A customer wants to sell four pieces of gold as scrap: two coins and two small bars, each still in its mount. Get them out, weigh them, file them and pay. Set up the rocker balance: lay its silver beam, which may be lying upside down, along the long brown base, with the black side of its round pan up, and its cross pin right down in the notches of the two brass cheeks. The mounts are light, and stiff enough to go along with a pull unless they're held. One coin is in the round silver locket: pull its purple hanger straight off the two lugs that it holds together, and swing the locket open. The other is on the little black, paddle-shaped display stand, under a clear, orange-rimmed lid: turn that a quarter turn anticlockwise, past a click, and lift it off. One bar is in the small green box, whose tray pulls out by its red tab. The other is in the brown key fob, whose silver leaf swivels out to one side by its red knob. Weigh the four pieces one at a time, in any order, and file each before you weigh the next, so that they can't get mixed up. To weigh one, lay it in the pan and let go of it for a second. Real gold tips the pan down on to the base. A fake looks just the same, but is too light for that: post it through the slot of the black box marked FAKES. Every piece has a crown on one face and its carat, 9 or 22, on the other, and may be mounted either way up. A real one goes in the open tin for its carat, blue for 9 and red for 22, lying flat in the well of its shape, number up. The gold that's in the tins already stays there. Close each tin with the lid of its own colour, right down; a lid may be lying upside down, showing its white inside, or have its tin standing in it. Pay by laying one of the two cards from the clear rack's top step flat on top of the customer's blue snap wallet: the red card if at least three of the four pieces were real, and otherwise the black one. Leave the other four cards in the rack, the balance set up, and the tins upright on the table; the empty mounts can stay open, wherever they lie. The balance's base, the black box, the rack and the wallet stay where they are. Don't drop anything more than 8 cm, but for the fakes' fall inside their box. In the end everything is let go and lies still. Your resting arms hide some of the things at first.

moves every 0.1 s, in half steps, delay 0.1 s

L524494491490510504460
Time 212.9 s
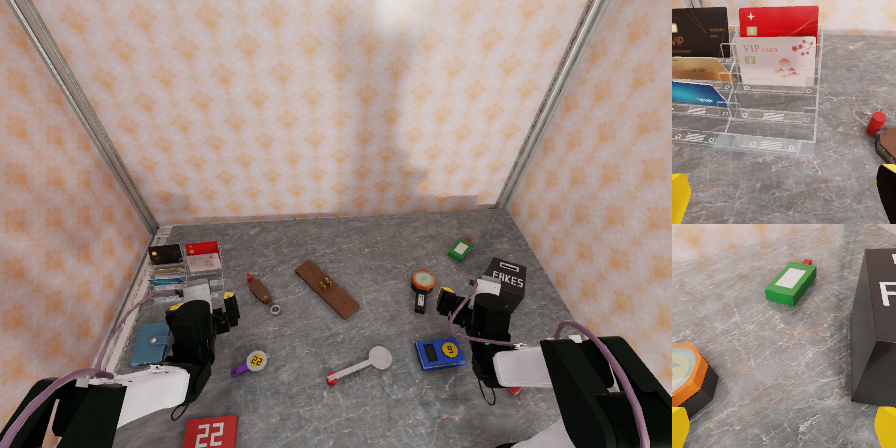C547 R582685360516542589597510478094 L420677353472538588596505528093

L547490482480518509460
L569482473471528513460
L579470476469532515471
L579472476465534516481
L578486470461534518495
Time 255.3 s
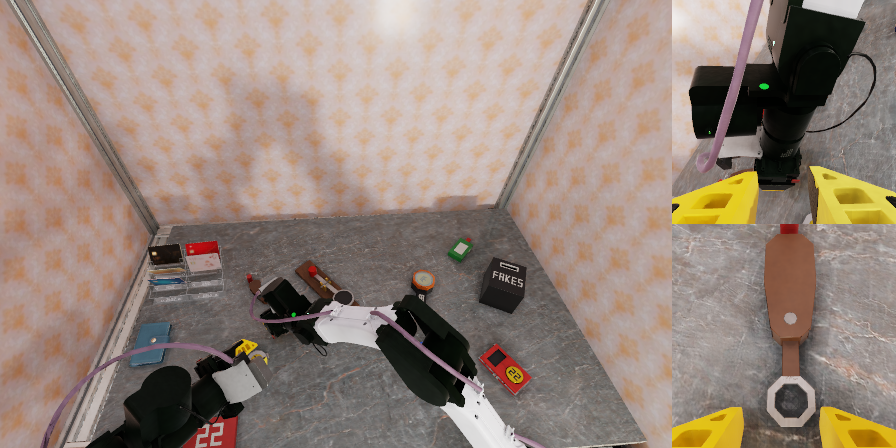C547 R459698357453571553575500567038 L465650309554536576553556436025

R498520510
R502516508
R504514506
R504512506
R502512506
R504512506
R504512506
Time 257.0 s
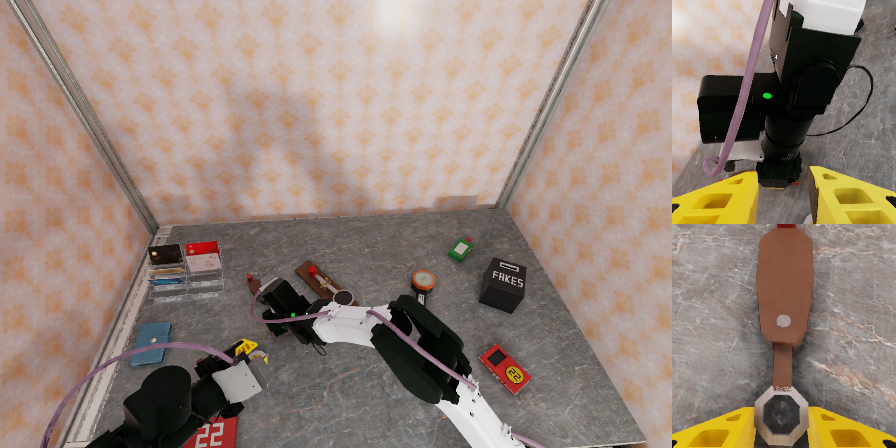C547 R458700358453570553575500566026 L465649309554536576554556436025

R502502498500500500491
R500502498500500500491
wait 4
R502496498
R502490498
R502480498
R502472498
R502464498
R502454498
R507442482500502498490
R514430467500506498490
R529434441500514498490
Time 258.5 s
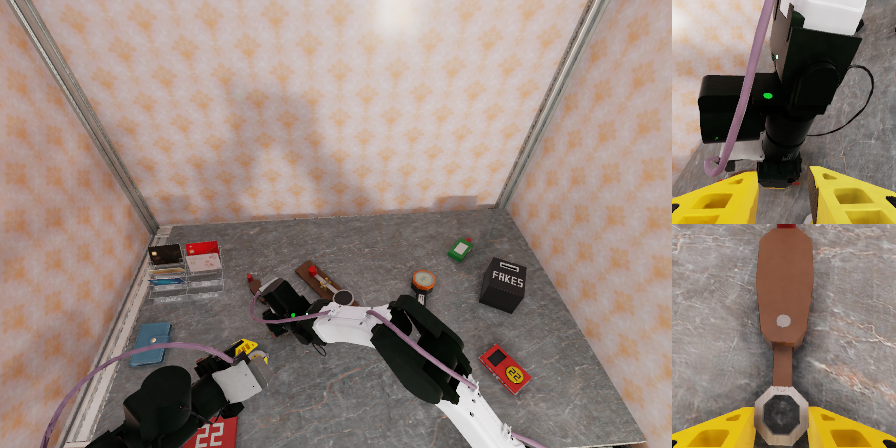C547 R459700358454571553575499566026 L465649309554536576554556436025

R536440422500518500490
R532444409502522504490
R532448413502524508490
R538452422504526510490
R545454430504528510490
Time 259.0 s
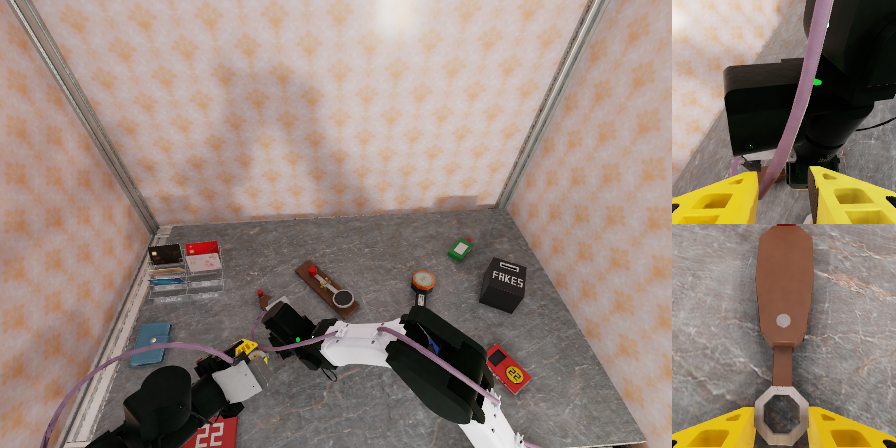C547 R468700341462574556580497559026 L465649309554536576554556436025

R532452455506524510490
R534454456506524510490
R540456452506524510490
R555458439506526508490
R538458454506520510490
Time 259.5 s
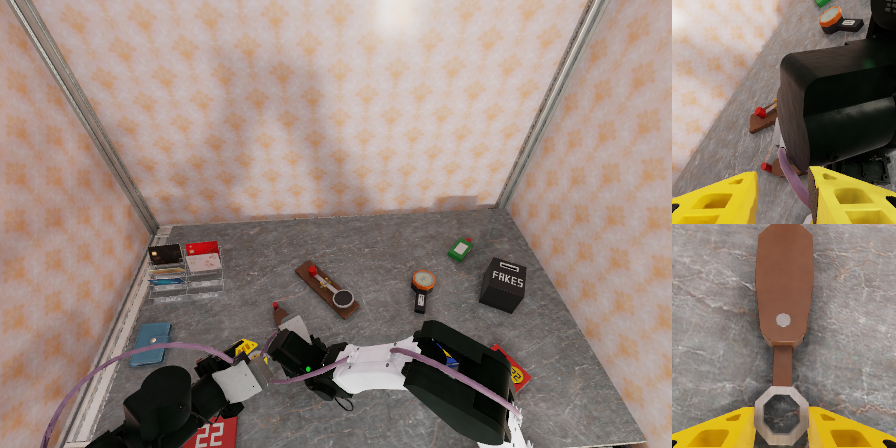C547 R477700330469574560586496550026 L465649309554536576554556436025

R542460458506522510490 L504498510490492502505
R552462458506524510490 L509494520478486505505
R554462457506524508490 L509496522474484507500
R554470457504524506490 L507510530464478508500
R556478459504524506490 L503522530455474512500
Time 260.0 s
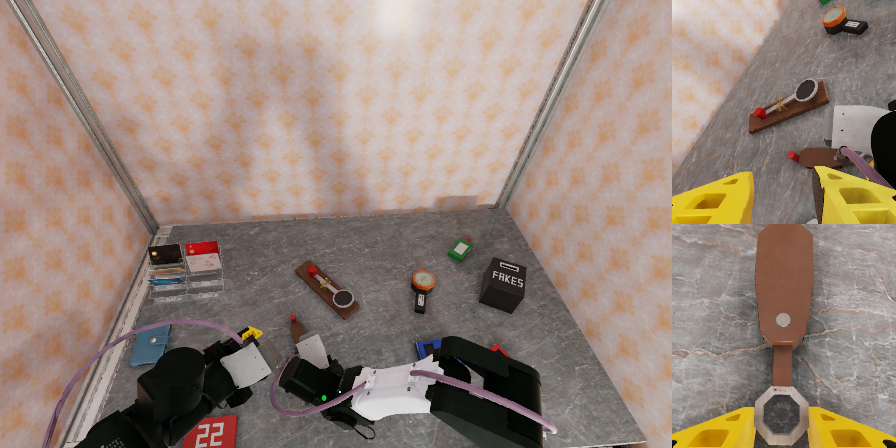C547 R486700320473574562591498542026 L468645313550543576557550435029

R545490472506520504490 L506528536449470514500
R533502484506516504490 L508534538447470513500
R518500495504512502490 L504544536445468513500
R516500497502508500490 L502548534445468515500
R516498497502506496490 L500552534445468515500
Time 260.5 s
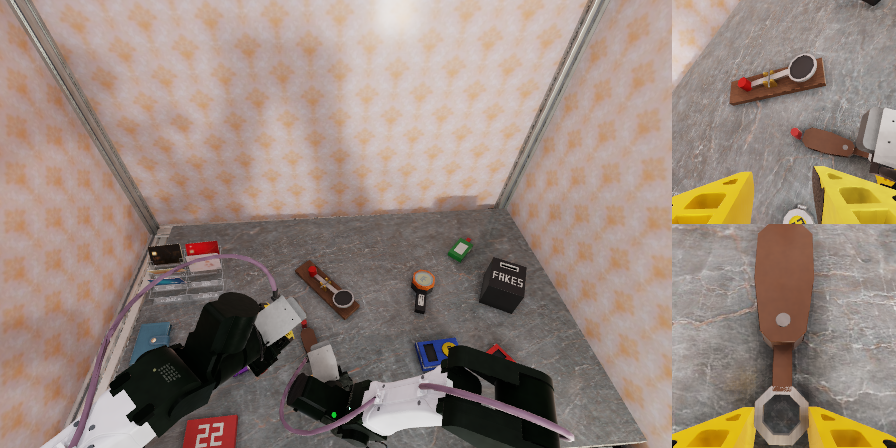C547 R490701317474572565593501537026 L475647325535567566565534432029

R516498495502506496490 L498562534443468515500
R516498495502506496490 L490572534441466517500
R516498495502506496490 L490578532439468517500
R516498495502504494490 L491584526437468517500
R512498497 L491590518437470515500
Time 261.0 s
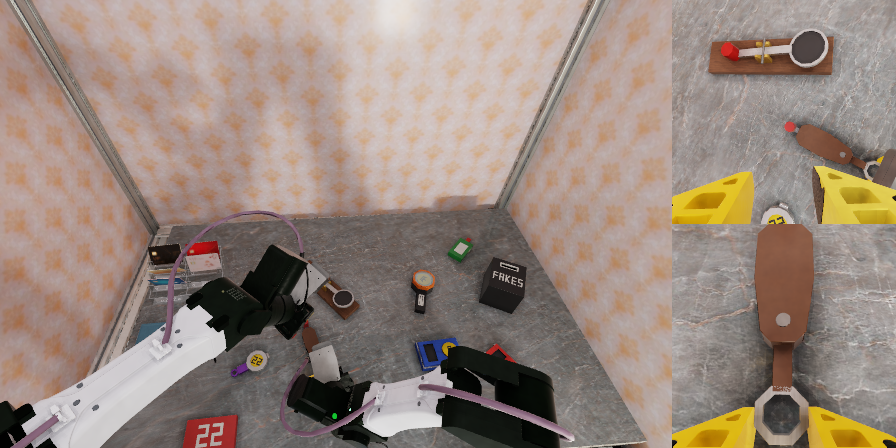C547 R491701317475571566594501535026 L480656338518585550576520438029

R510498496 L488598509435470515500
R508498496 L486602503433472513500
R506498498 L481580487445478511500
R504498498 L477580479447480511500
R502498498 L477576475447480511500
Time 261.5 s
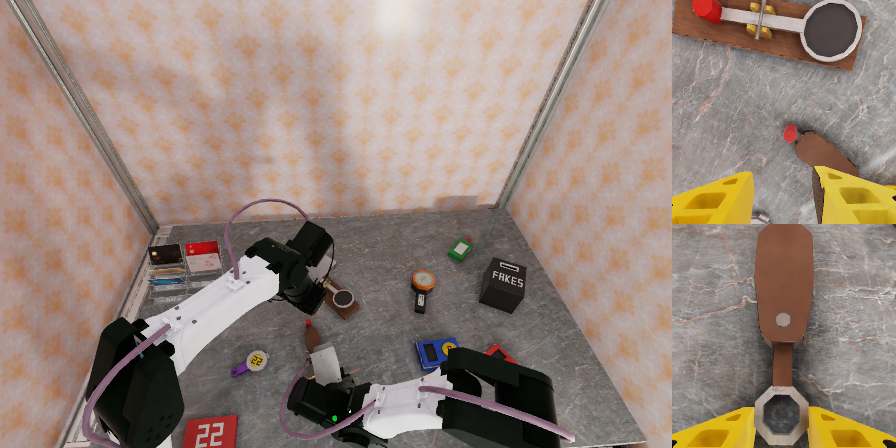C547 R492701317477571567594498534026 L483669347507595529584510446029

L479572479449482510500
L475576475451482510500
L470568465453484510500
L472558463457488510500
L474550465462490508500
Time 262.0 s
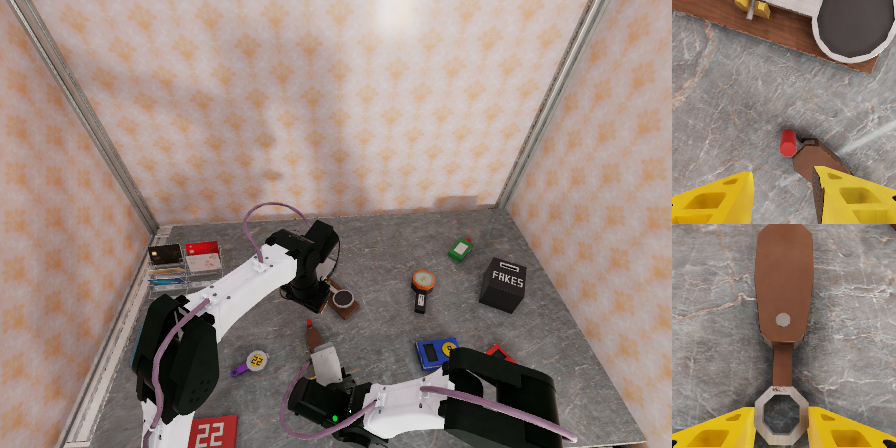C547 R492701317478571567594498534026 L484679351503599515588504453029

L474546463464490508500
L472536461468492506500
L472534459470494507500
L472534459472496507500
L472540459474496507500
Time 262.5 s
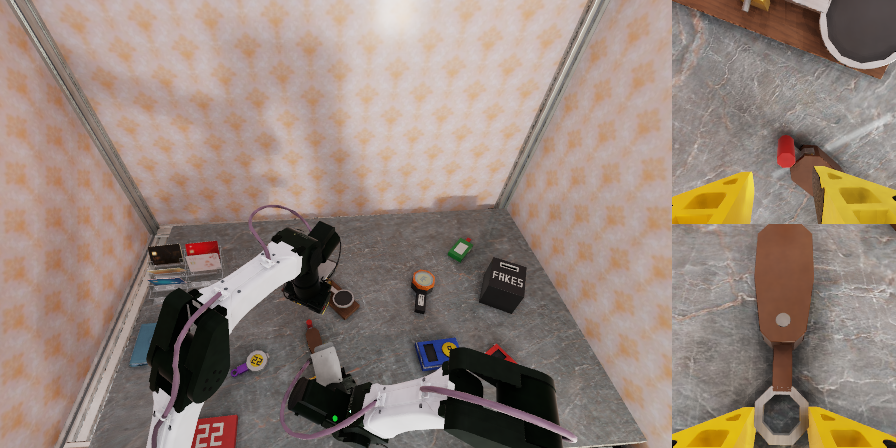C547 R492701317478571567594498534026 L484682351503599511590502456029

L472544461474496507500
L472546461474496507500
L470546459474498507500
L470544459474498509500
L470542459474498509500
L472540461474498507500
L472540461474498507500
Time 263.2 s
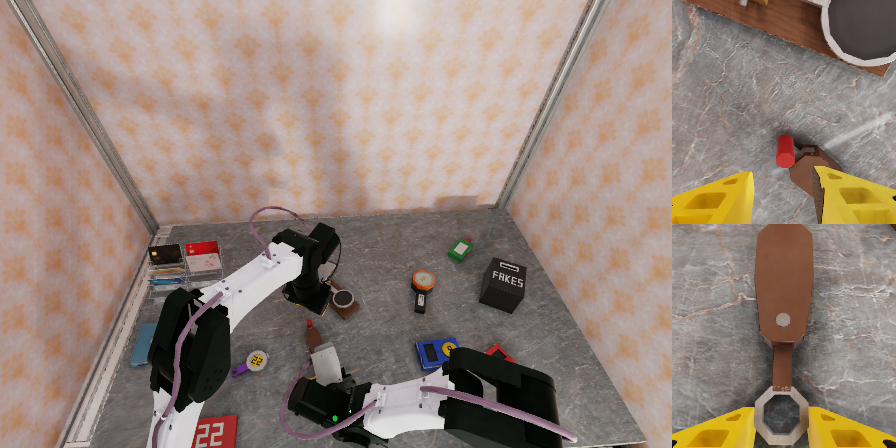C547 R492701317478571567594498534026 L484684351503600509590502456029

L474536465478498507500
L479522469482498507500
L489508475488500503500
L495498486494500502500
L496498492
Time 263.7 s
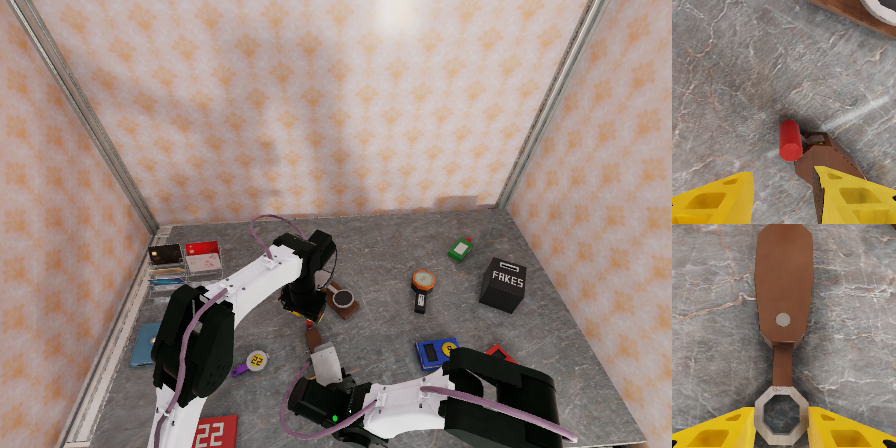C547 R492701317478571567594498534026 L481688347500600500590500457029

L498496496
hold
L500496502
L500496502
L500496502
L500496502
L500496502
L500496502
L502496502
L502496502
L506506504504502500500
L508516504
L510514506504504500500
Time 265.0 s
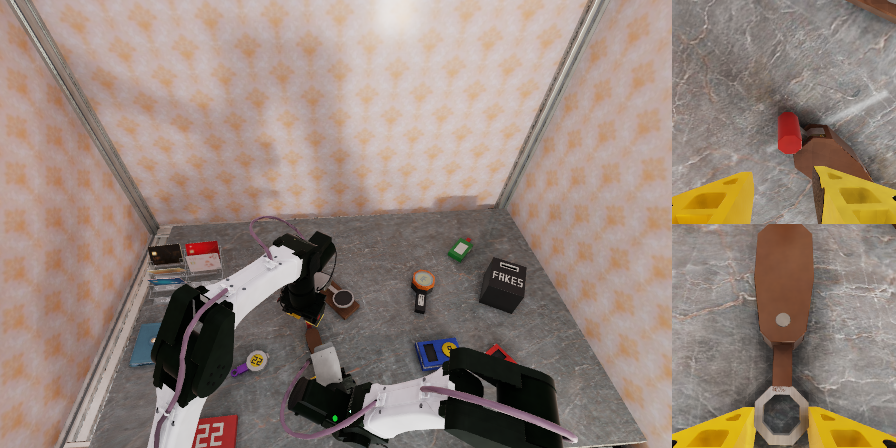C547 R492701317477571566594498534026 L480689345499600497590500457029

L514516511506504498500
L513520513508504498500
L513522513508504498500
L513524513506504498500
L513522515506504498500
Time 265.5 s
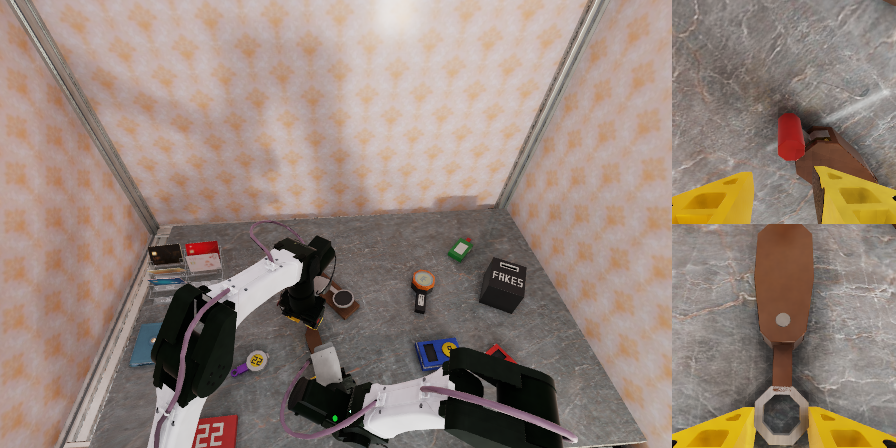C547 R492701317477571566594498534026 L480692345499600498590500457029

L513520513506504498500
L512524511506504500500
L512526511
L512522511
L512520511
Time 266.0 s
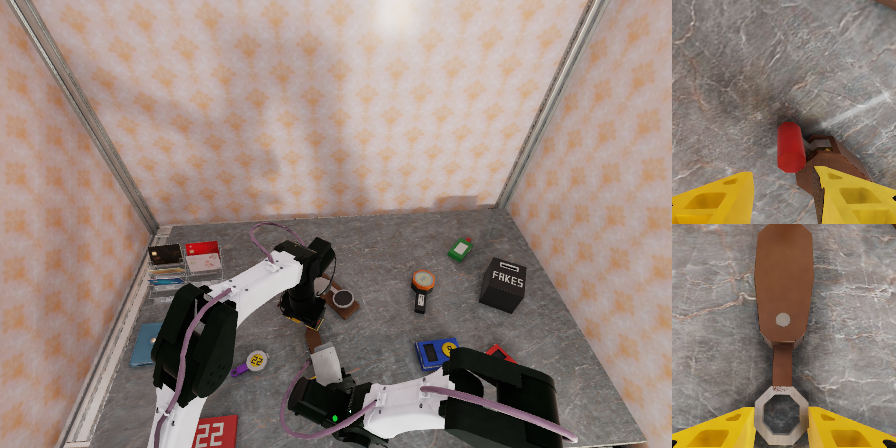C547 R492701317477571566594498534026 L480693345500600499590500457029

L512518509
L512516509
L512516509
L510516508
L510514506
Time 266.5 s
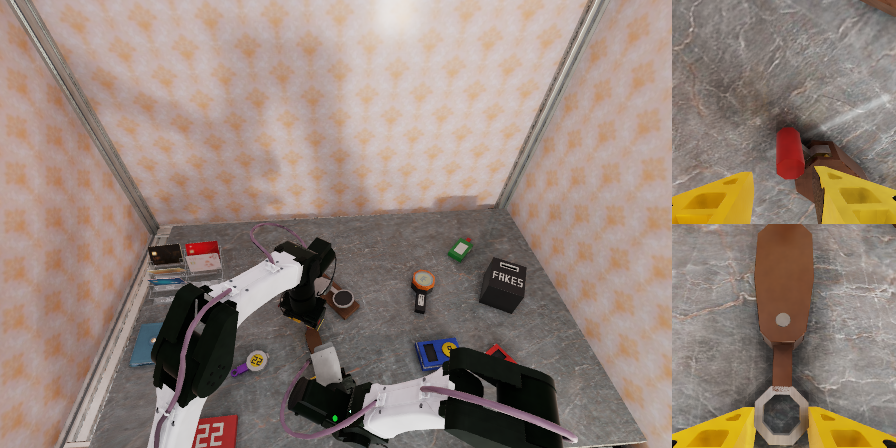C547 R492701317477571566594498534026 L481694346500600500590500457029

L506512504
L502508504
L498502504
L496498504
hold
